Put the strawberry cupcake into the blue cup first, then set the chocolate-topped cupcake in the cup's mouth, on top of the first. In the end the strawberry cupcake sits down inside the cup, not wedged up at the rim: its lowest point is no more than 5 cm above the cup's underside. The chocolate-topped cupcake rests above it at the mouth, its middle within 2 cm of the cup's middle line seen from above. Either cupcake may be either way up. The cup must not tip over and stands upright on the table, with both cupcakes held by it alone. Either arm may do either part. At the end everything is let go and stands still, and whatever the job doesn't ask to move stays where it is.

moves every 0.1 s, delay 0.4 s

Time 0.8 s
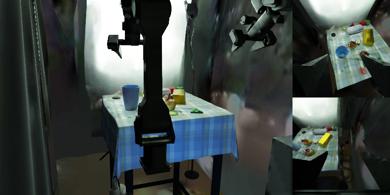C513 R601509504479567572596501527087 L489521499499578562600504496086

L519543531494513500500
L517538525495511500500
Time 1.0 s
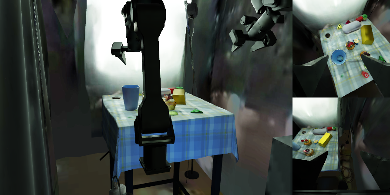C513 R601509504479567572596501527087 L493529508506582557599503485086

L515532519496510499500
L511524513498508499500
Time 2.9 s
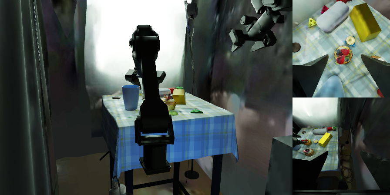C513 R601510504479567572596501527087 L505560527527587541585498447086

hold
hold
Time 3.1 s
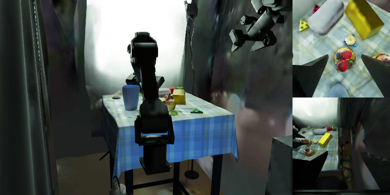C513 R601510504479567572596501527087 L506563528531586540581498441086

L500500500500500500460
L500500500500500500460
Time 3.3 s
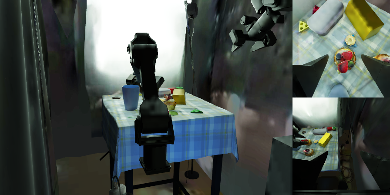C513 R601510504479567572596501527087 L506563529531586540581498441086

L500500500500500500460
L500500500500500500460
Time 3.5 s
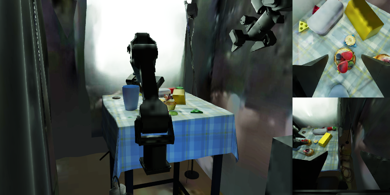C513 R601510504479567572596501527087 L506563529531586540581498441086

L500500499500499500462
L500500500500500500464
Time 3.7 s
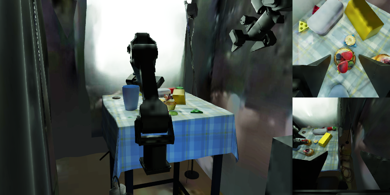C513 R601510504479567572596501527087 L506563529531586540581498441050

L500500500500500500464
L500499500501500500464
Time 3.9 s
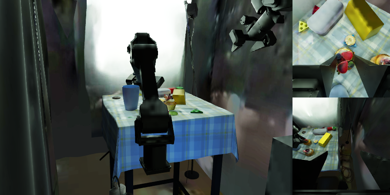C513 R601510504479567572596501527087 L506563528531586540581498441037

L498489498501495500490
L497478498500489500490
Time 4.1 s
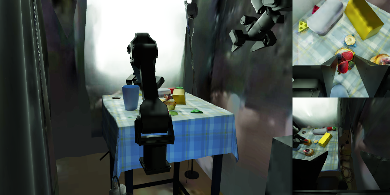C513 R601510504479567572596501527087 L506563528531586540581498442037

L494465496501483499490
L493458494502481499490
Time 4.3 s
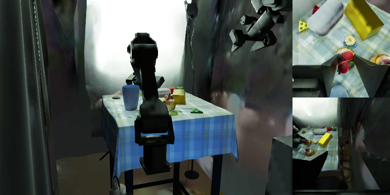C513 R601510504479567572596501527087 L506563528531586540581498442037

L490457491502480499490
L489459490501480500490
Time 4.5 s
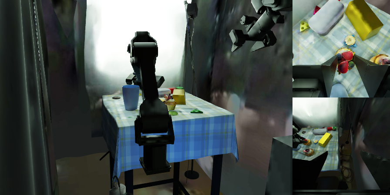C513 R601510504479567572596501527087 L505559528528586542585498447037

L486463485501480500490
L482466482501480500490
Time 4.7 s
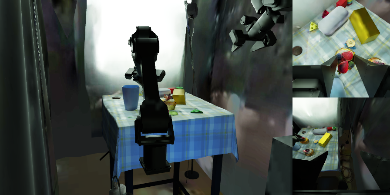C513 R601510504479567572596501527087 L504550527523586547591499459037

L484479484500485500490
L488490488500490500490
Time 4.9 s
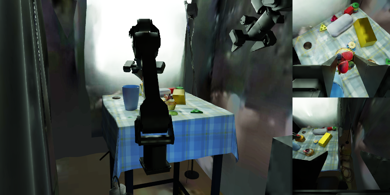C513 R601510504479567572596501527087 L502542526516585550596499472037

L489496489499493500490
L490496490499494500490
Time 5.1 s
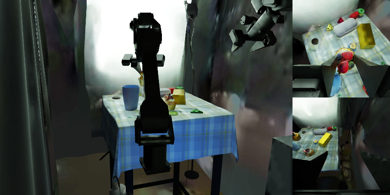C513 R601510504479567572596501527087 L499535523508585553599500485037

L490495490499494500490
L491496491499494500490
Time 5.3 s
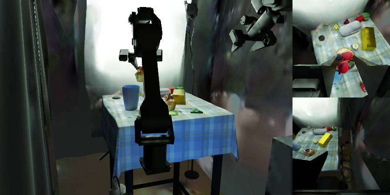C513 R601510504479567571596501527087 L496532520504585553600500492037

L493496493500495500490
L494498493500496500490
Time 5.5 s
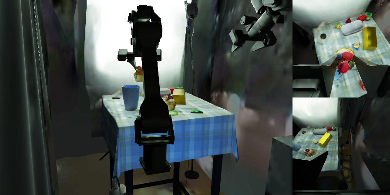C513 R601510504479567571596501527087 L494531518502585552600500496037

L494498494500496500490
L494498494500496500490
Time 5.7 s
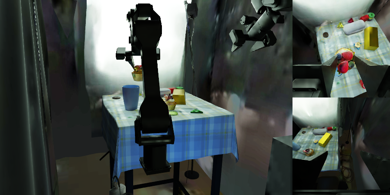C513 R601510504479567571596501527087 L492530516500586552600500500037

L494498494499497500490
L495498495500497500490
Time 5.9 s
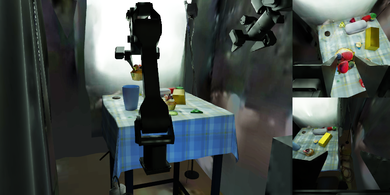C513 R601510504479567571596501527087 L491530515499586552600500503037

L495498496500497500490
L496499496
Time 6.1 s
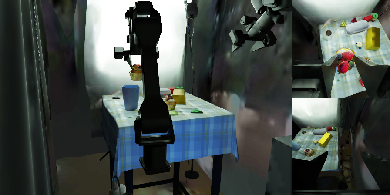C513 R601510504479567571596501527087 L490529514497586552600500506037

L496498496500498500490
L497499496500497500490
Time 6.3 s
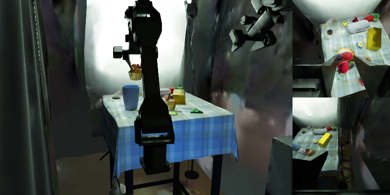C513 R601510504479567571596501527087 L489529513496586551600500508036

L497499497
L497499497499498500490
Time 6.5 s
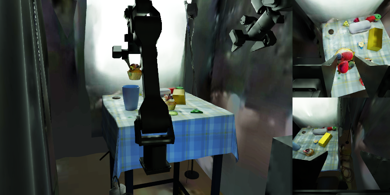C513 R601510504479567571596501527087 L488529512495586551600500509036

L496498497
L497498496500498500490
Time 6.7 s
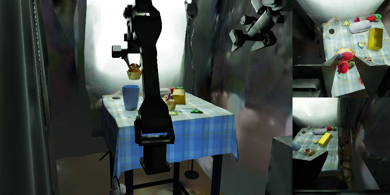C513 R601510504479567571596501527087 L488528511494586551599500511036

L496500496500497500490
L496499496
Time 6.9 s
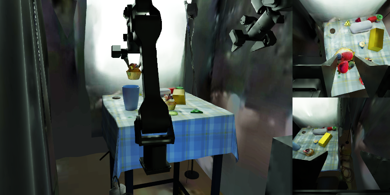C513 R601510504479567571596501527087 L487528511494586550599500512036

L496498497500498500490
L497499497500498500490
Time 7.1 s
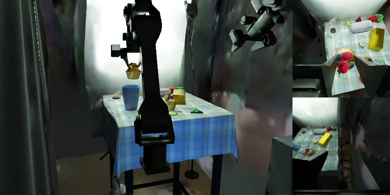C513 R601510504479567571596501527087 L486528510493586550599500513036

L498499498
hold
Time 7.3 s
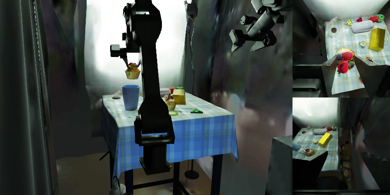C513 R601510504479567571596501527087 L486527509492586550599500515036

hold
hold
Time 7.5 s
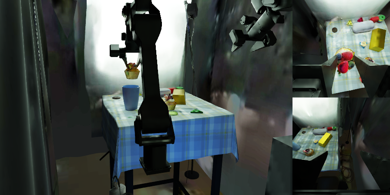C513 R601510504479567571596501527087 L485527509492586550599500516036

hold
hold
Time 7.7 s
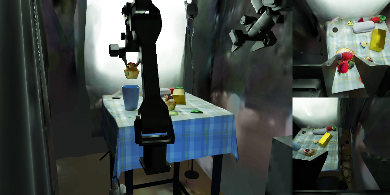C513 R601510504479567571596501527087 L485527509492586550599500517036

hold
L500505501
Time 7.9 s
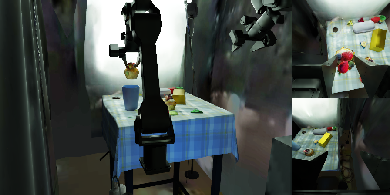C513 R601510504479567571596501527087 L485527509492586550599500517036

L499518503
L498534504
L498546503
L498548500
L499541497
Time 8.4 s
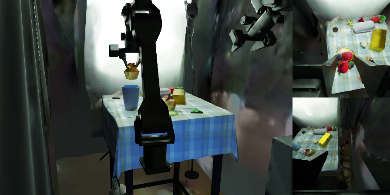C513 R601510504479567571596501527087 L485532509491586550599500517036

L500527497
L500511498
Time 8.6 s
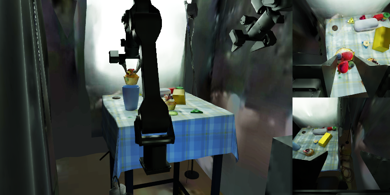C513 R601510504479567571596501527087 L484539510491586550599500517036

hold
hold
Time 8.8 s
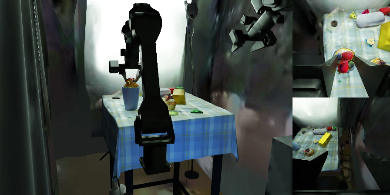C513 R601510504479567571596501527087 L484548509491586550599500517036

hold
hold
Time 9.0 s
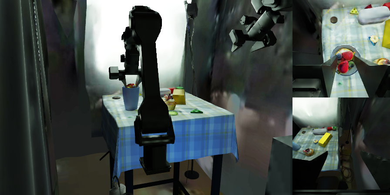C513 R601510504479567571596501527087 L484550509491586550599500517036

hold
hold
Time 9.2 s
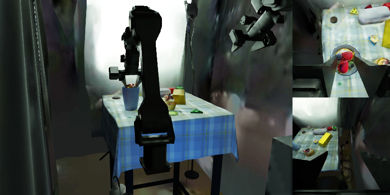C513 R601510504479567571596501527087 L484550509491586550599500517036

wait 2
L501502500
L501505501
L501503500500499500514
L500501500499499500510
L500500500499500500510
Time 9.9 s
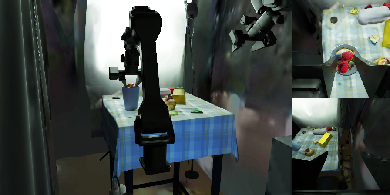C513 R601510504479567571596501527087 L484550509491586550599500517036

hold
L500491500
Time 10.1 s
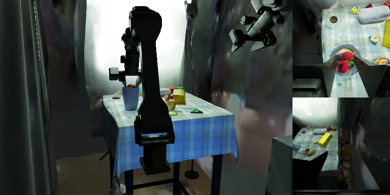C513 R601510504479567571596501527087 L484551509491586550599500517036

L499482500
L514474497500505500540
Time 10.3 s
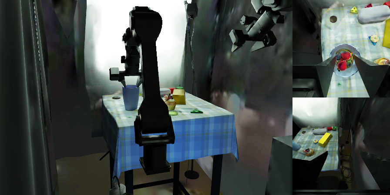C513 R601510504479567571596501527087 L484551509491586550598500517046

L529473494501509500540
L537474493500512500526
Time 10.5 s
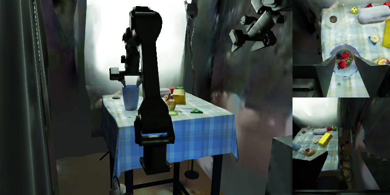C513 R601510504479567571596501527087 L484550509491587549598500517046

L537473493500513500500
L522484495500508500500
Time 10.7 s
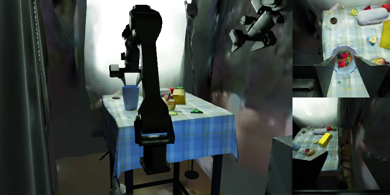C513 R601510504479567571596501527087 L485545508492587549599500516060

L507494498
hold
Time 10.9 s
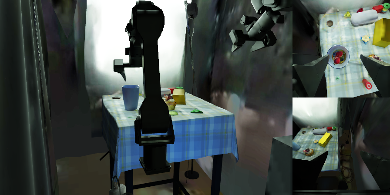C513 R601510504479567571596501527087 L493540507496586550600500508088

hold
hold
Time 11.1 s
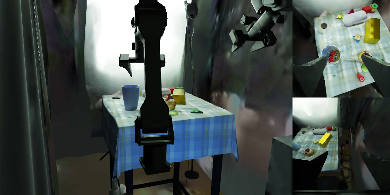C513 R601510504479567571596501527087 L499535506500586551600500499086

hold
hold
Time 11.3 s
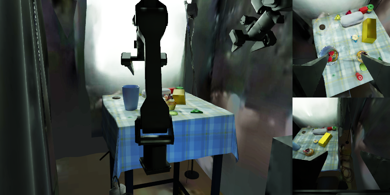C513 R601510504479567571596501527087 L499535506500586551600500500086

hold
L505504500
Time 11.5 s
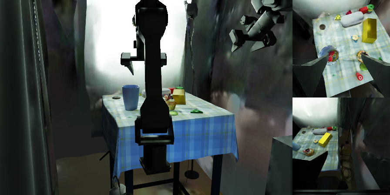C513 R601510504479567571596501527087 L499535506500586550600500500086

L520514500502503500500
L538526498503507500500
L549533494503509500500
L551534489503509500500
L542530485503507500500
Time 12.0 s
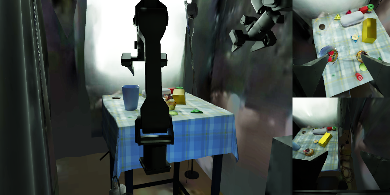C513 R601510504479567571596501527087 L502538506500586551600500499086

L527520489503505500500
L511507495
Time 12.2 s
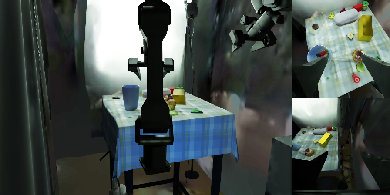C513 R601510504479567571596501527087 L512544504504585553600500492086

hold
hold
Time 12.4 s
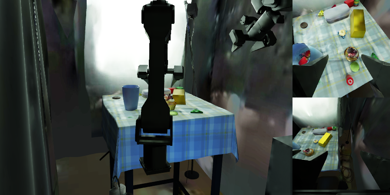C513 R601510504479567571596501527087 L521551501507584554599500486086

hold
hold
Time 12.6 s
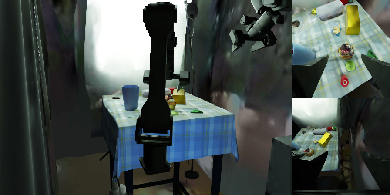C513 R601510504479567571596501527087 L524553500508583555599500485086

hold
hold
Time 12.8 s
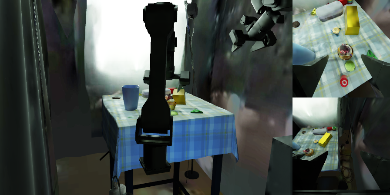C513 R601510504479567571596501527087 L524552500508583556599500485086

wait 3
L503516508
L509544521
L509553522
L506530511
L502506503
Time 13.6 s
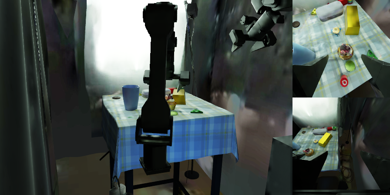C513 R601510504479567571596501527087 L524554501508583556599501485086

hold
hold
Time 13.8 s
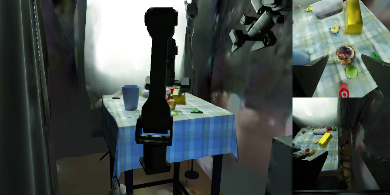C513 R601510504479567571596501527087 L527566505508583555599501485086

hold
L500500501500500500460
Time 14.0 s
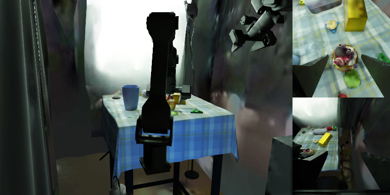C513 R601510504479567571596501527087 L527568506508583555599501485086

L500500500500500499460
L500499500500500499460
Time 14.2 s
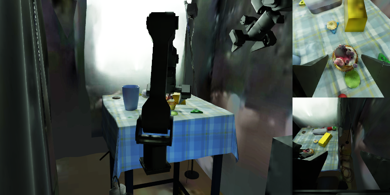C513 R601510504479567571596501527087 L527568506508583555599501485086

L500501500500500500460
L500500500500500500460
